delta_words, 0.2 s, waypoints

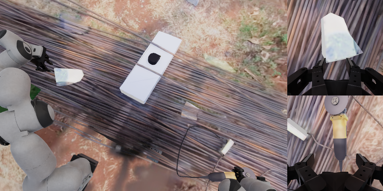R 512 1028 -209, 8 100 0, -3 1 -100, 85. L -624 1011 476, 19 98 -5, -2 -4 -100, 42. Camera 1292, 0 96 26, 100 0 0

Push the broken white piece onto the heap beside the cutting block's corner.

R right 28 down 25 near 9 tipnear 1 L left 13 down 11 away 4 tipaway 1 cw 4 tipright 6 close 1
